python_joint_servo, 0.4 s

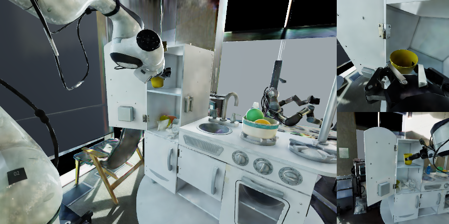R joints -12 -24 15 -133 90 154 81, 601 81 675, 83 44 -35, 50 -86 8, 71. Camera -84 -362 699, 85 46 -24, 48 -87 3
arm.servo_j([-0.206, -0.424, 0.270, -2.324, 1.572, 2.684, 1.408])
arm.gripper.move(0.071)

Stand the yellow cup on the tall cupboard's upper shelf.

arm.servo_j([-0.203, -0.219, 0.324, -2.148, 1.670, 2.843, 1.375])
arm.gripper.move(0.031)
